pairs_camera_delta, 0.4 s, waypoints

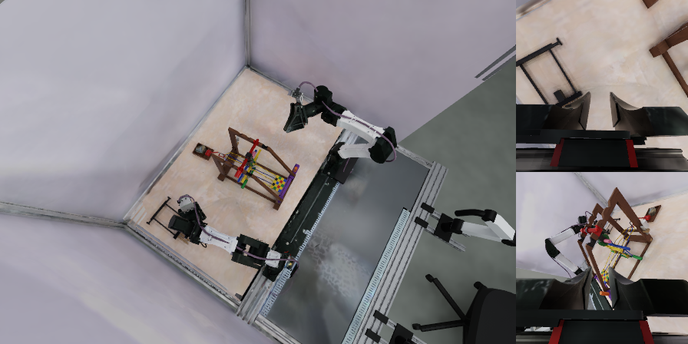R 129 -196 1096, -92 39 -3, -20 -39 90, 33. L -307 190 1198, -27 -47 84, 91 -41 7, 38. Camera 1298, 1 -28 -96

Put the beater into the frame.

R: position x=+8 y=-10 z=-24 rotation rx=+12.4 ry=-0.6 rz=+4.7 grip=+1 | L: position x=-55 y=+38 z=+6 rotation rx=-2.5 ry=-5.5 rz=-15.7 grip=-1
